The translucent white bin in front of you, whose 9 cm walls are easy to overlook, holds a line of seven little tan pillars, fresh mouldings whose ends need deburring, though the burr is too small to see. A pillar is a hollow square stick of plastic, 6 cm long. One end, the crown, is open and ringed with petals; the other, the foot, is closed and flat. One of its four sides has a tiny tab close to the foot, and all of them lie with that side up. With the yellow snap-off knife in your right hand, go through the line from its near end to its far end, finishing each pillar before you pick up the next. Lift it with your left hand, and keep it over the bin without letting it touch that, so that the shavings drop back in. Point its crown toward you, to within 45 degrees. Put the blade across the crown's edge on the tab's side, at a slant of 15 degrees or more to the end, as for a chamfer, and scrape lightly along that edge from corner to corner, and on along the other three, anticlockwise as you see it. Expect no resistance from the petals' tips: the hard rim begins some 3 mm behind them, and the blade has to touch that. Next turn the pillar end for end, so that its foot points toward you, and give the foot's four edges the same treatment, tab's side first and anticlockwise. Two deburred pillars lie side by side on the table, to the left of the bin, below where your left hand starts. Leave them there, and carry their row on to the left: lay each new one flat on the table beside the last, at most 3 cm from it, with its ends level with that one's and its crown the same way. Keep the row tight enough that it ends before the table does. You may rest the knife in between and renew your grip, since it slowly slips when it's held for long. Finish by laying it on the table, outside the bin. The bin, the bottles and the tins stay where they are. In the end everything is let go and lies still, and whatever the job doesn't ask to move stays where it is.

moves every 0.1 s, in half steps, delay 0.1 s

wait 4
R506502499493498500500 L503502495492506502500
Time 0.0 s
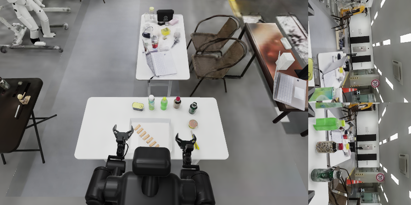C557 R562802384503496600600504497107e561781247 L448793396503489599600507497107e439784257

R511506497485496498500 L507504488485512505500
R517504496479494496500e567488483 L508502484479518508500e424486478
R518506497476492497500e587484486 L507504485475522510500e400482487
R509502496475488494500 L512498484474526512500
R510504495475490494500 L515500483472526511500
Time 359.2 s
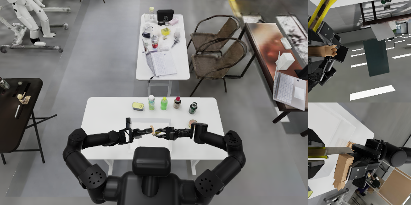C557 R508793375408538513491448585023e611727322 L501781374596479516482403481019e395736328

R524502499499500476490
R524502489500498467490
R518496483497496463490
R516492486497496463490
R514486492499496464490
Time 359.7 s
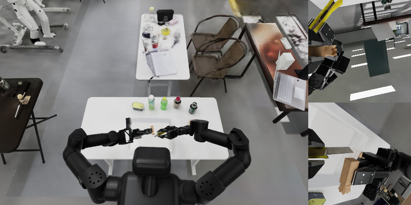C557 R512793373422562510476455586023e613717322 L501781374597479516482403481019e395736328

R515486495499496464490
R510484499499496464490
R506484499499494464490
R501486503498494468490
R497488508498496473490
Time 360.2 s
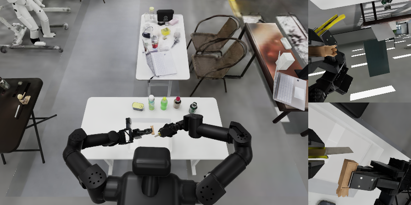C557 R515789373445583507461467586023e610707325 L501781374597479516482403481019e395736328

R496494510500498486490
R495498508
R501506506
R499506502
R499508502
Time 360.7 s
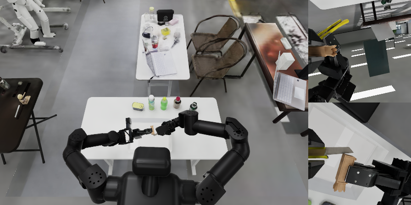C557 R513788375450586506458469585023e606704329 L501781374596479516482403481019e395736328

R501508503
R503506502
R503504502
R503504502
R503504502
R503504502
R503504502
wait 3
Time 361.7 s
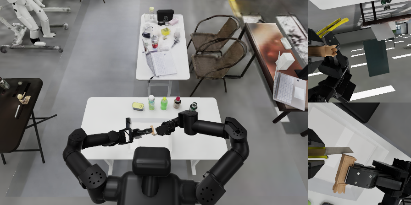C557 R513789375450587506458470586023e606704329 L501781374596479516482403481019e395736328

hold
R500496500
R498494499499500502490
R498488499
R498484499
R498480499
R498480499
R497482498495500504490
R496484495489502507490
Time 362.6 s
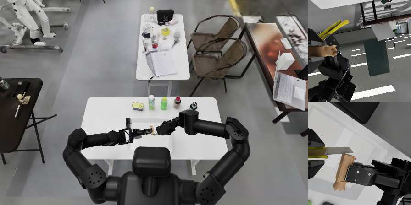C557 R514786374449586504458471586023e607704328 L501781374596479516482403481019e395736328

R500496488476506511490
R504506479470510514490
R506514475465510514490
R503514473463510514490
R498510477464510516490
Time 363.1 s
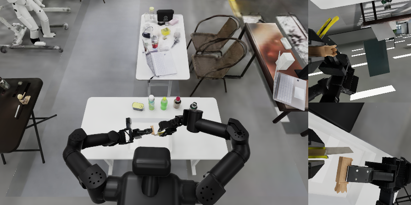C557 R514787370439578487468491594023e608708328 L501781374596479516482403481019e395736328

R496510476464510516490
R495510478464510516490
R492510479463508514490
R489508479463508514490
R486506482464508516490
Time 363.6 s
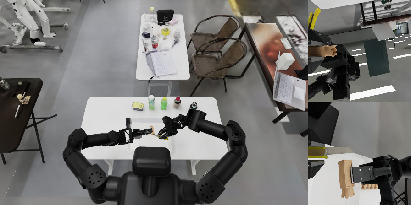C557 R513789366428563470476518596023e607715328 L501781374596479516482403481018e395736328

R487506483464510516490
R488506485464510516490
R490504489470506514490
R491504492475504510490
R492502497487502506490
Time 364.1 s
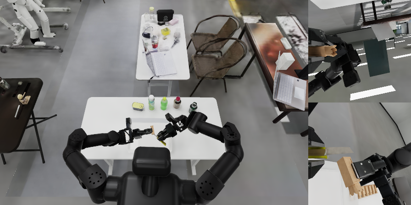C557 R511790364419544462481541589023e605721329 L501781374596479516482403481018e395736328

R494502501
R496500502
R496500502
R498498503
hold
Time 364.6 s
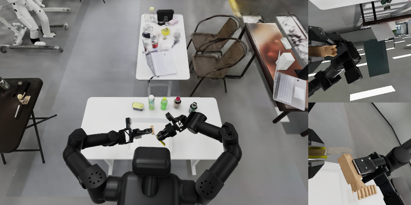C557 R510790365418543461480543588023e604722330 L501781374596479516482403481018e395736328

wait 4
R496498500
R491498499501500498490
R487498499
R485498498
R485498498
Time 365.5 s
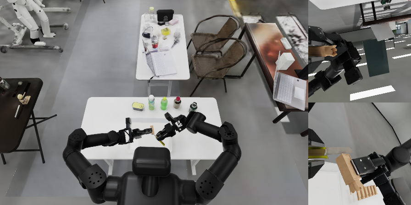C557 R508790364419543461480543588023e603722331 L501781374596479516482403481018e395736328

R487498499
R487498499
R486500500
R490496489
R496494481
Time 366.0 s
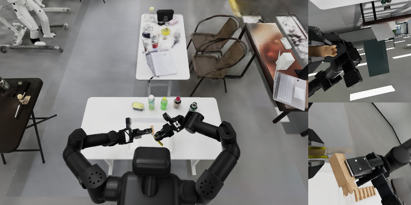C557 R505790364418543462481542589023e603722331 L501781374596479516482403481018e394735327

R506490468 L488502504497498508490
R509488463 L474502505498498515490
R528492470497506493490 L455500507498498522490
R543496480496512488490 L446500507496500526490
R561496489494518482490 L434500508496498526490
